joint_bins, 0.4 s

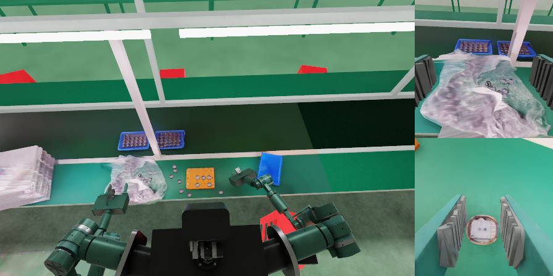R joints -84 79 78 -81 11 43 1, 520 -206 48, 60 26 -75, 41 -91 1, 28. L joints 116 99 -91 -122 26 28 -24, 363 461 284, 93 -1 -36, 1 -100 4, 80. Camera -137 1 1440, 56 -2 -82, -5 -100 -1

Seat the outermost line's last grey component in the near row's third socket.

143 148 104 139 126 131 113 0 128 128 128 128 128 128 128 253
